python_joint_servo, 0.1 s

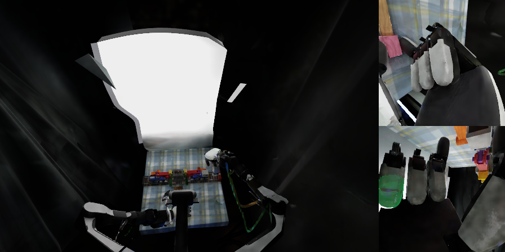R joints -13 -64 83 28 -21 -87, 509 -165 96, -37 57 -74, -92 -36 18, 63, tips 51 122 68, 60 35 74, 27 85 -6, 44 78 -15, 57 75 -29. L joints 48 -66 40 15 -19 122, 316 39 11, 17 1 -98, 3 -100 0, 16, tips 38 -93 70, 42 -54 76, 19 -77 4, 34 -75 -9, 48 -74 -22. Camera -47 -45 1183, 64 0 -77, -3 -100 -3
right.servo_j([-0.227, -1.112, 1.450, 0.497, -0.360, -1.525])
right.gripper.move(0.063)
right.move_thumb(0.051, 0.122, 0.068)
right.move_index(0.060, 0.035, 0.074)
right.move_middle(0.027, 0.085, -0.006)
right.move_ring(0.044, 0.078, -0.015)
right.move_little(0.057, 0.075, -0.029)
left.servo_j([0.845, -1.149, 0.699, 0.263, -0.339, 2.135])
left.gripper.move(0.016)
left.move_thumb(0.038, -0.093, 0.070)
left.move_index(0.042, -0.054, 0.076)
left.move_middle(0.019, -0.077, 0.004)
left.move_ring(0.034, -0.075, -0.009)
left.move_little(0.048, -0.074, -0.022)

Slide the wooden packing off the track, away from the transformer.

right.gripper.move(0.060)
right.move_index(0.060, 0.034, 0.075)
left.servo_j([0.854, -1.149, 0.693, 0.255, -0.350, 2.159])
left.gripper.move(0.002)
